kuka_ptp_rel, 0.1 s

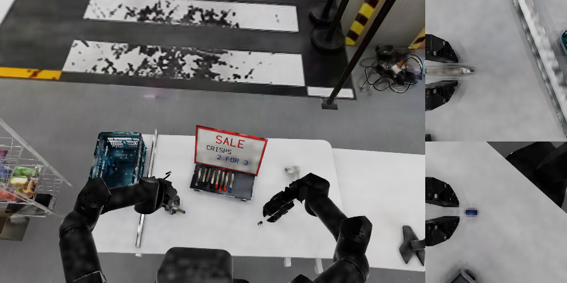R joints -59 -52 89 -66 4 -27 60, 383 -295 53, -19 27 -94, 81 58 0, 15. L joints -78 30 -119 -79 -159 -20 42, 425 135 17, -7 -16 -99, 93 -37 -1, 29. Camera 35 -28 1380, 48 0 -88, 2 -100 2

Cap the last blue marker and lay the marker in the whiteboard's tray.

R: PTP_REL {A1 -0.07, A2 -0.05, A3 -0.03, A4 -0.16, A5 -0.03, A6 0.06, A7 0.11}
R: GRIP(14.4)
L: PTP_REL {A1 0.04, A2 -0.02, A3 0.00, A4 -0.10, A5 0.01, A6 -0.03, A7 -0.01}
L: GRIP(30.1)
